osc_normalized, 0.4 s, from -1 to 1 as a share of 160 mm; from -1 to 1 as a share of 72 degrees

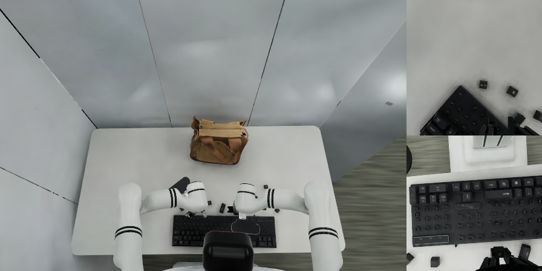R 280 -74 54, 2 -2 -100, 3 100 -2, 14. L 274 107 51, -1 6 -100, 65 -76 -5, 25. Camera 67 53 1246, 43 2 -90, 2 -100 -1

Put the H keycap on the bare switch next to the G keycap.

[-0.234, 0.428, -0.005, 0.013, 0.002, 0.598, 1.00, 0.275, 0.037, -0.133, -0.045, 0.006, -0.363, 0.15]
